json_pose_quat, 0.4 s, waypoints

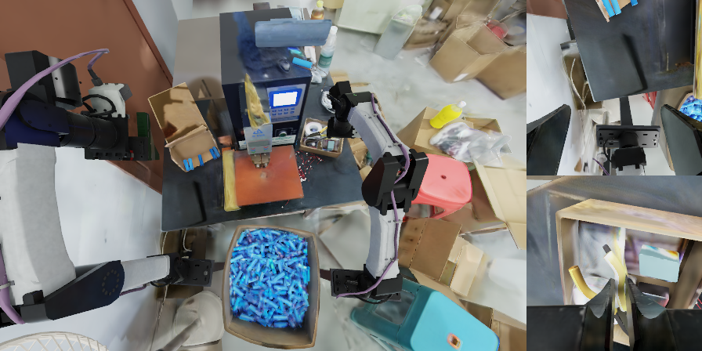R 531 -216 66, 25 -27 -93, -95 11 -29, 10. L 273 346 315, 47 2 -88, 2 -100 -1, 87. Camera 56 10 728, 39 5 -92, 6 -100 -3
{"right": {"position": [0.531, -0.216, 0.066], "rotation": [0.010, -0.640, 0.745, -0.187], "gripper": 0.010}, "left": {"position": [0.273, 0.346, 0.315], "rotation": [0.007, -0.970, -0.010, -0.243], "gripper": 0.087}}

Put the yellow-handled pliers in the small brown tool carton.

{"right": {"position": [0.528, -0.223, 0.055], "rotation": [-0.009, -0.637, 0.750, -0.178], "gripper": 0.000}}
